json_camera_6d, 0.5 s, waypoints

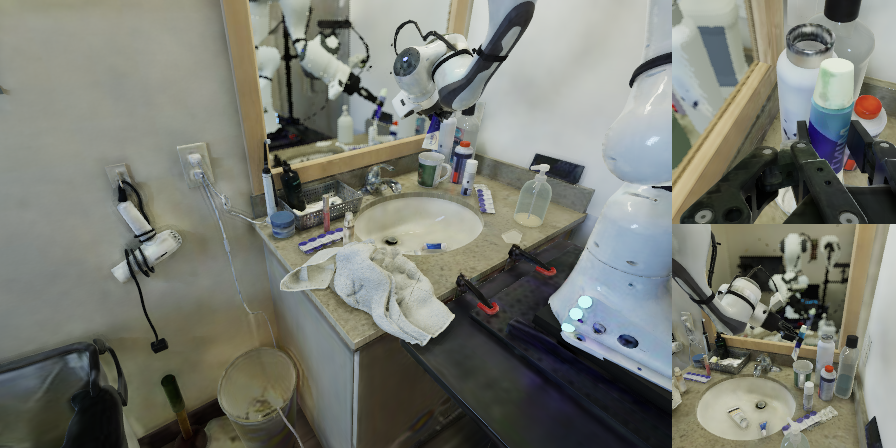R 329 -348 1067, 47 10 88, 82 32 -48, 33. Camera 512, -1 -85 -52
{"arm": {"position": [0.329, -0.348, 1.067], "rotation": [0.325, -0.943, -0.072, 0.820, 0.319, -0.476], "gripper": 0.033}}

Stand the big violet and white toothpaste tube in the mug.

{"arm": {"position": [0.336, -0.356, 1.093], "rotation": [0.238, -0.961, -0.140, 0.865, 0.275, -0.420], "gripper": 0.000}}
